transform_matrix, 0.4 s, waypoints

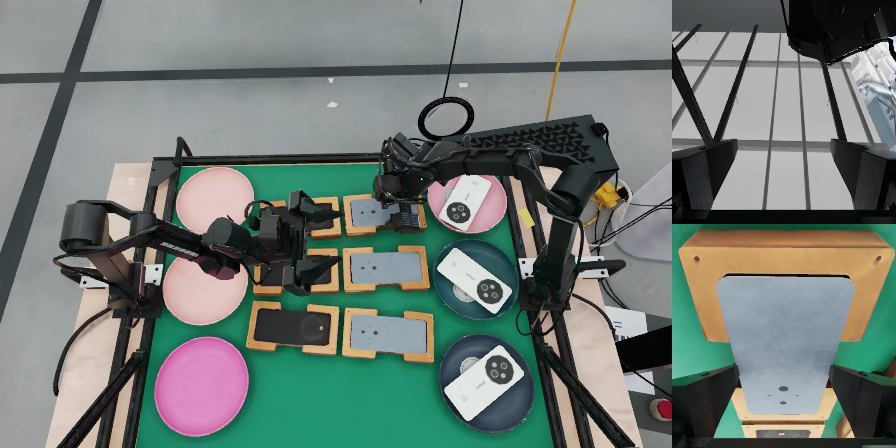R 211 -120 35, -4 41 -91, -100 -8 0, 73. L 23 2 306, -3 -91 42, 100 -4 0, 78. Camera -274 -6 989, 42 1 -91, -1 -100 -2
right matrix: 0.068 -0.997 -0.036 0.211 -0.908 -0.076 0.412 -0.120 -0.414 0.005 -0.910 0.035; gripper: 0.073
left matrix: -0.019 0.999 -0.030 0.023 -0.420 -0.035 -0.907 0.002 -0.907 -0.004 0.420 0.306; gripper: 0.078

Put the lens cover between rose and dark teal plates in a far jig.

right matrix: 0.068 -0.997 -0.036 0.210 -0.908 -0.076 0.412 -0.121 -0.414 0.005 -0.910 0.036; gripper: 0.080
left gripper: 0.079
